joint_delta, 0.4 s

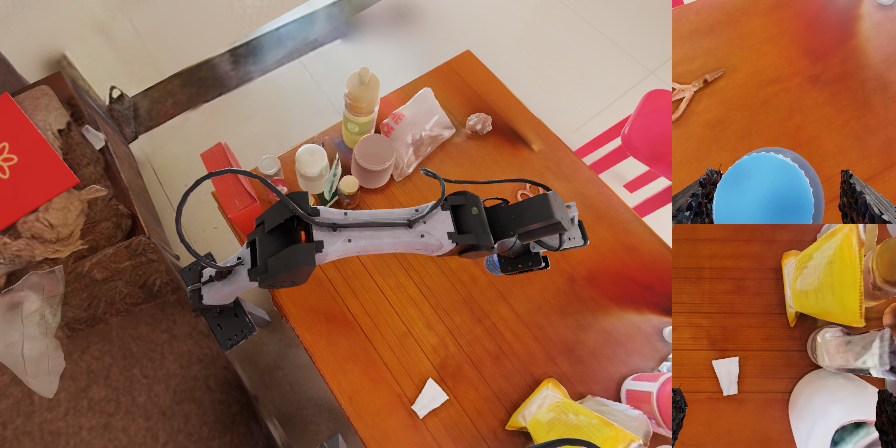R joints -14 78 99 -84 -5 -11, 279 -281 301, 47 -2 -88, -3 -100 1, 94. L joints -27 128 117 -30 1 1, 546 -56 167, 65 -36 -67, -49 -87 -1, 58. Camera 152 -1 796, 19 27 -94, 82 -57 0

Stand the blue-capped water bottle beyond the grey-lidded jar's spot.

L502466527438502501501
